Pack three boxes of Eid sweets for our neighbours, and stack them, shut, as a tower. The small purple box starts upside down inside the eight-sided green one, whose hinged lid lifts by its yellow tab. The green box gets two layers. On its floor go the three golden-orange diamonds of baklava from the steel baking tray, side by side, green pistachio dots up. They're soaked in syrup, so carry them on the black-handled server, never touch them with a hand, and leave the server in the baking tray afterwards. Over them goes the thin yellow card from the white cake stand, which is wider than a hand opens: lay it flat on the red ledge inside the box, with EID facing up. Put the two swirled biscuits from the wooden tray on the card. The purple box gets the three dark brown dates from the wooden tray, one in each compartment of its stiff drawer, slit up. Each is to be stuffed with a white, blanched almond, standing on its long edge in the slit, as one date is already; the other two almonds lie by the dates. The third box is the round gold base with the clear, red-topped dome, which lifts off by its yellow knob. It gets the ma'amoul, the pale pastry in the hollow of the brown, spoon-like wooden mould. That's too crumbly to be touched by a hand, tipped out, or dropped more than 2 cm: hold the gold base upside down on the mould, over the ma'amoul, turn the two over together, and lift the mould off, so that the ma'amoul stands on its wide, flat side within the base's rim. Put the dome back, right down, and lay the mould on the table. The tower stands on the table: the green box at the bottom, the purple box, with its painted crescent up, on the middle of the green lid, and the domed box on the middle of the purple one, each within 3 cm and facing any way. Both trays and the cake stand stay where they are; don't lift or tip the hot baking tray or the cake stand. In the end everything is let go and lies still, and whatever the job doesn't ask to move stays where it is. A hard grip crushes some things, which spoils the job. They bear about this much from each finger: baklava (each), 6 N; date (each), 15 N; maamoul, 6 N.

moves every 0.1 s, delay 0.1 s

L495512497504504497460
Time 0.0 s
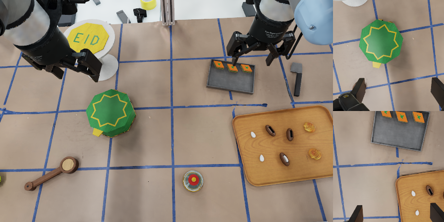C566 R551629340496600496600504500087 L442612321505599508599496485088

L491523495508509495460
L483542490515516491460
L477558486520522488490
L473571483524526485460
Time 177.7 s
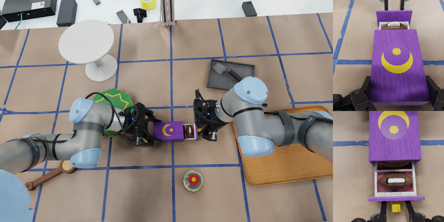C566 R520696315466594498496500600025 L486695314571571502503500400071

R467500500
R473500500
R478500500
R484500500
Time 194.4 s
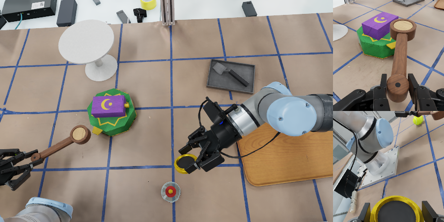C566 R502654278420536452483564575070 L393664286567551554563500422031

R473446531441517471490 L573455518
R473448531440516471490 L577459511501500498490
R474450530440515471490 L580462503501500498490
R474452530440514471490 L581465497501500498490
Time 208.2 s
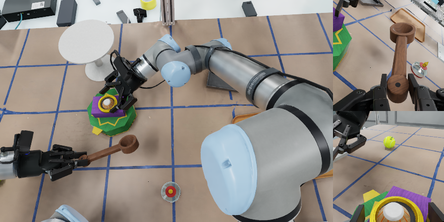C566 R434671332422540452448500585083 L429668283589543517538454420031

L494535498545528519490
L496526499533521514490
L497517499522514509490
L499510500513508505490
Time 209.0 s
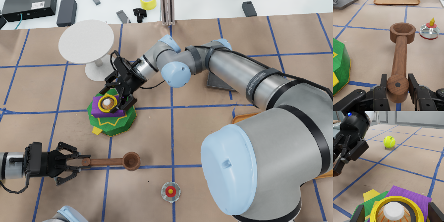C566 R434672332422540452448500585083 L428678283584552514517500401031

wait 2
R508493505 L500510500
R516487510 L500520500
R530477513501499499460 L500535500
R542469515503498498460 L500546500
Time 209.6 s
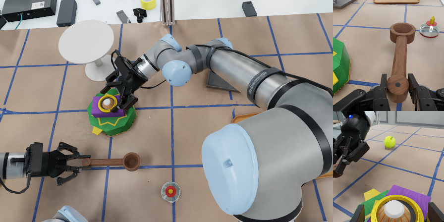C566 R436671333422541452448500585083 L428680283584552514516500401031

R551473493510493492460 L501547500
R556480471516489487490 L501545500
R558488448522485483463 L501534500
R558495433525483480477 L501524499
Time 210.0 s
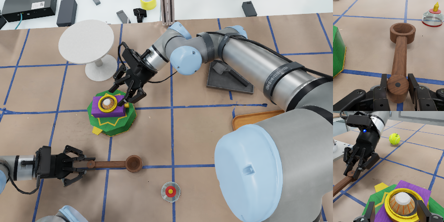C566 R447665333427548452444497583051 L428691283584552514516500401031

R558500426528481479492 L501515499
R557504421529481478492 L500508500
R557508421529481477500 L500504500500500500516
R556512420529481477500 L500501500500500500516
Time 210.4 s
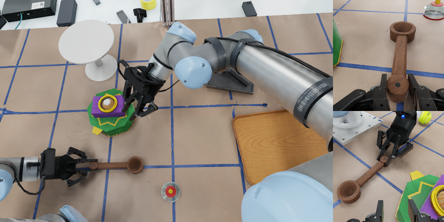C566 R460664315444569455431491572036 L428695283584552514516500401031

R556516421529481477500 L500500500500500500516
R556519421529481477500 L500500500500500500516
R555523422529481477500 L500500500500500500514
R555525423529481478500
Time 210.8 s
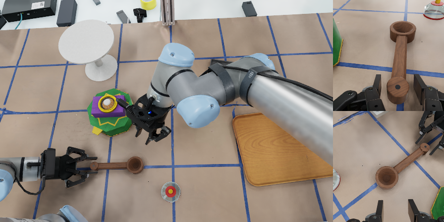C566 R474668296466588467419490558036 L428696283584552514516500401047

R554527425528481478500
R553528427528481479500
R547525435524483481500
R541522444521486484500
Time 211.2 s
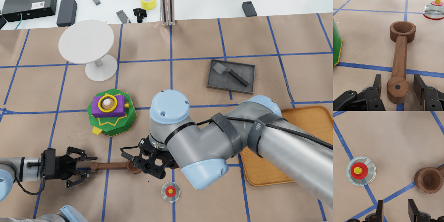C566 R486674278487598485409495542036 L428696283584552514516500401047

R529515461515490489500
R518510475510494493500
R510505486506497496500
R505503493503498498500
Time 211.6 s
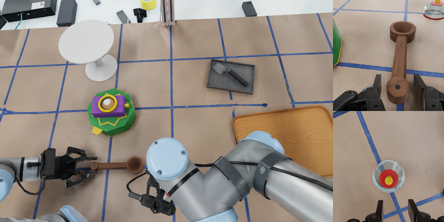C566 R494678267499600498405499532036 L428696283584552514516500401047

R502501497
hold
hold
hold
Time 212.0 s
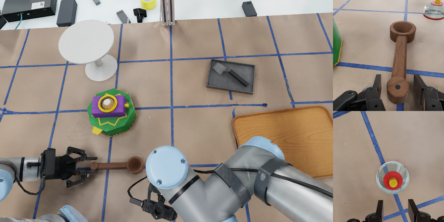C566 R495679266500600500405500531036 L428696283584552514516500401047

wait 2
R498506493
R496512486
R495521482
R495528480
R496531485
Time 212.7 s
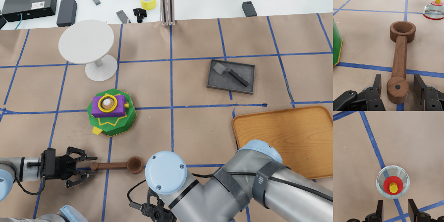C566 R494681263500600500405500531036 L428696283584552514516500401047

R497531489
R499525493
R499519496
R500513498
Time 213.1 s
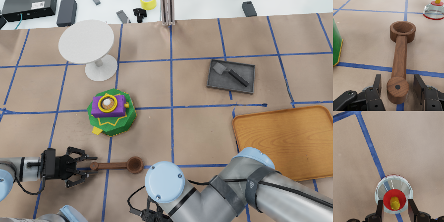C566 R494687260500600500405500531036 L428696283584552514516500401047

R500508499
R500504499499501500469
R500502499499501500469
R500501499500501500469
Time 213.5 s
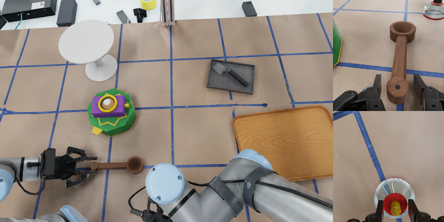C566 R493690260500600500405500531036 L428696283584552514516500401046

hold
R501501500500500500480
R501501500500500500490
R501501500500500500490
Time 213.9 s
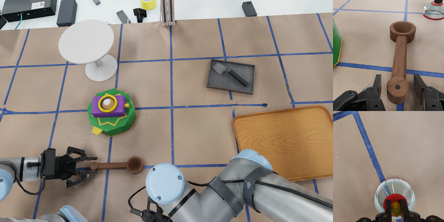C566 R493690260500600500405500532014 L428696283584552514516500401047

R501488500500500500491 L497488499
R501476500 L494477499
R499455502 L489456499500500500540
R496435506 L485440498500500500540
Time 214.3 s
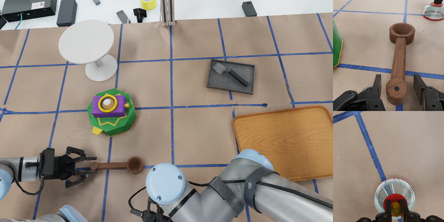C566 R494688260500600500405500532014 L427693282584552514516500401047

R488428520 L484426498500500500540
R481425534 L484416498500500500540
R472435552 L487420498501500500532
R465445566 L489426498501500501518
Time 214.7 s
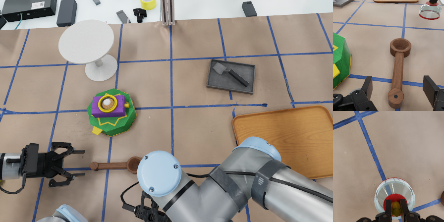C566 R491673264500600500405500532014 L424678282584552514516500401077

R460455576 L493447498
R456462582 L496465498
R455468585 L497481499
R454471587 L498490500
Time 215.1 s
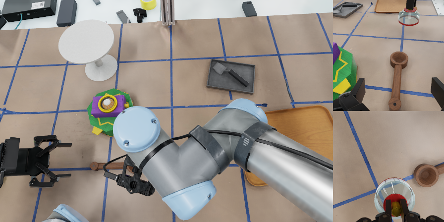C566 R482661281500600500405500532014 L422664282584552514516500401088

R453475588 L499495500
R453478589 L499498500
R452481589
R452484590
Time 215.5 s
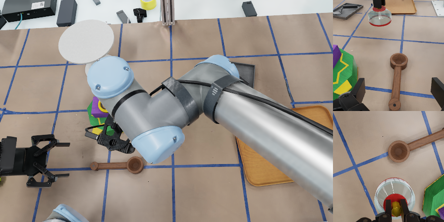C566 R471655302500600500405500532014 L421662281584553514516501401088

R452488590
R452491590
R452493590
R452495590
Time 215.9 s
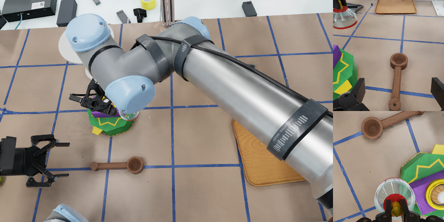C566 R459652323500600500405500532014 L421662281584553514516501401088

R450500580
R449504570
R457510539
R466513511
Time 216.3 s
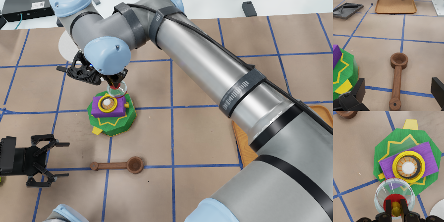C566 R447652343500600500405500532014 L421662282584553514516501401088

R477511497
R486508492
R492504494
R496502497
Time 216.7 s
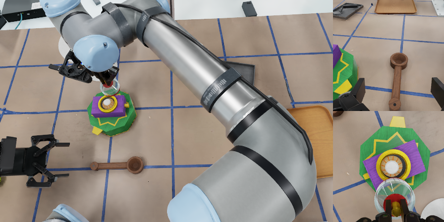C566 R441654345500600500405500532014 L421662281584553514516501401088

R498501498
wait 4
R497500490
R494500480
R491501471
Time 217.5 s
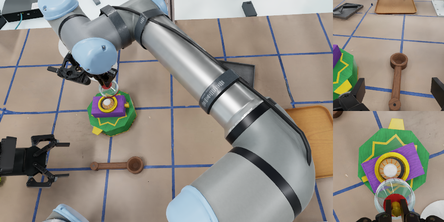C566 R440655343500600500405500532014 L421662281584553514516501401088

R489501465
R491507471
R494514479
R497515487
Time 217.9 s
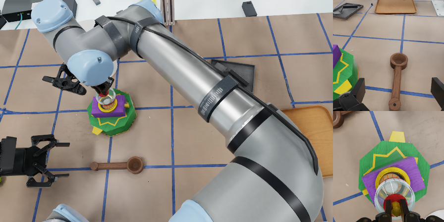C566 R438657336500600500405500532014 L421662281584553514516501401088

R498515493
R499511497
R500507499
R500504500
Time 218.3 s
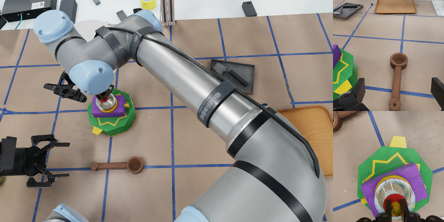C566 R437661334500600500405500532014 L421662281584553514516501401088

hold
R500500500500500500522
R500499500500500500522
R500498500500500500522
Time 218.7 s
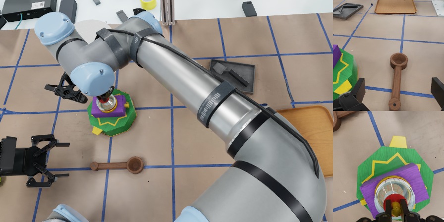C566 R437662334500600500405500532014 L421662281584553514516501401088

R500498500500500500522
R500499500500500500516
hold
hold
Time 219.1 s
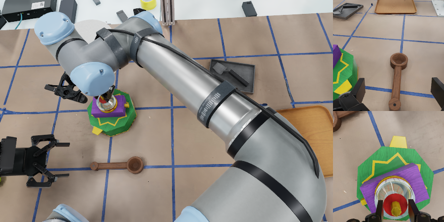C566 R437661334500600500405500532036 L421662281584553514516501401088

hold
R500491500
R500483500
R502469506500500500540
R504458512500500500540
R508452523500500500540
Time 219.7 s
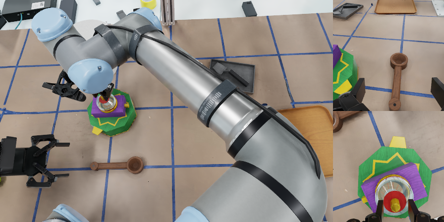C566 R437658334500600500405500532036 L421662281584553514516501401088

R511451533500500500540
R512459534500500500540
R512466533500500500527
R509477524500500500513
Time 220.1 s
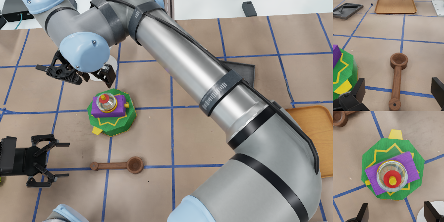C566 R439646340500600500405500532075 L421662281584553514516501401088

R506486516499500500512
R504494509499500500506
R502498505
R501501503
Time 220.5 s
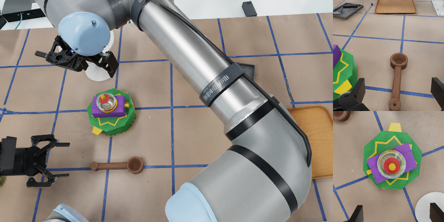C566 R441641345499600500405499532087 L421662281584553514516501401088

R501502502
R500502501
R500502501
hold
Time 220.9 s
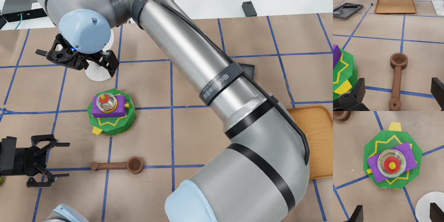C566 R441641346499600499405500532087 L421662281584553514516501401088

hold
hold
hold
hold
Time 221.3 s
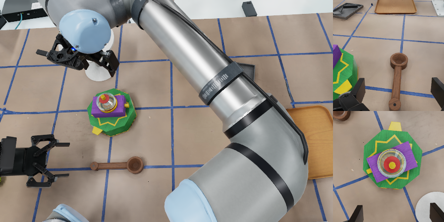C566 R441641346500600499405500532087 L421662281584553514516501401088

hold
hold
hold
hold
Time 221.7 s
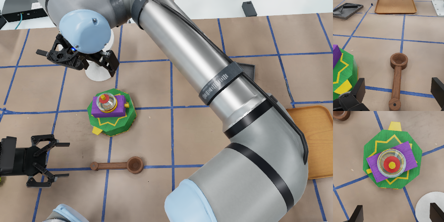C566 R441641346500600499405500532087 L421662281584553514516501401088

hold
hold
hold
hold
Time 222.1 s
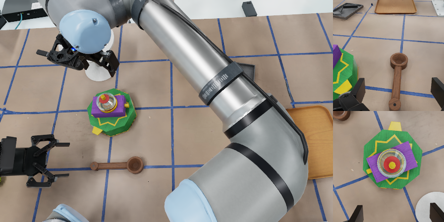C566 R441642346500600499405500532087 L421662281584553514516501401088

hold
hold
hold
hold
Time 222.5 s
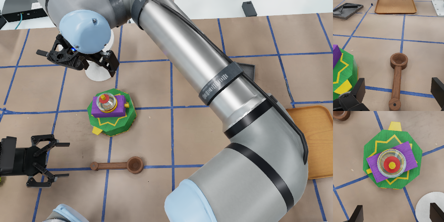C566 R441642346500600499405500532087 L421662281584553514516501401088

done
